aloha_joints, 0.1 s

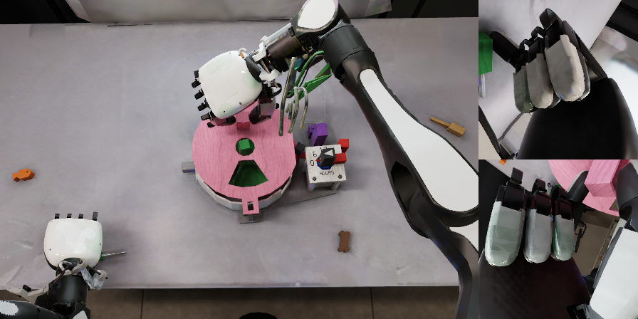R joints -4 -106 129 -117 84 14, 477 19 143, -38 -9 -92, 11 -99 5, 23, tips 32 94 73, 37 48 77, 25 72 2, 41 69 -11, 56 66 -23. L joints 86 -55 30 117 83 -76, 242 327 10, 3 -16 -99, 99 15 0, 14, tips 29 -92 71, 31 -56 77, 11 -76 7, 25 -76 -5, 41 -76 -18. Camera 149 -4 856, 33 4 -94, 1 -100 -3
[1.496, -0.963, 0.526, 2.043, 1.445, -1.335, 0.15, 0.029, -0.092, 0.071, 0.031, -0.056, 0.077, 0.011, -0.076, 0.007, 0.025, -0.076, -0.005, 0.041, -0.076, -0.018, -0.072, -1.841, 2.249, -2.038, 1.458, 0.240, 0.24, 0.032, 0.094, 0.073, 0.037, 0.048, 0.077, 0.025, 0.072, 0.002, 0.041, 0.069, -0.011, 0.056, 0.066, -0.023]

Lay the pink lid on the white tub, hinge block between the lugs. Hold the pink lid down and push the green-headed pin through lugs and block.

[1.496, -0.963, 0.526, 2.043, 1.445, -1.335, 0.00, 0.029, -0.093, 0.071, 0.031, -0.056, 0.077, 0.011, -0.076, 0.007, 0.025, -0.076, -0.005, 0.041, -0.076, -0.018, -0.094, -1.851, 2.263, -2.026, 1.446, 0.222, 0.00, 0.032, 0.094, 0.073, 0.037, 0.048, 0.077, 0.025, 0.072, 0.002, 0.041, 0.069, -0.011, 0.056, 0.066, -0.023]
